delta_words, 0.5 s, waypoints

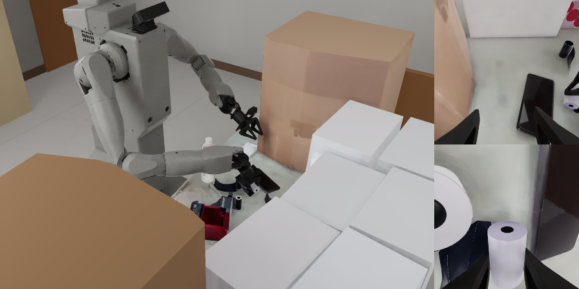R 166 1284 1536, 34 92 19, 81 -39 44, 31. L 191 1132 1730, 68 46 -58, -65 0 -76, 51. Camera 1315, 0 56 83, 100 0 0

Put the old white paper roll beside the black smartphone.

R left 1 down 9 away 4 tipaway 1 open 14 L down 1 tipaway 0 open 1
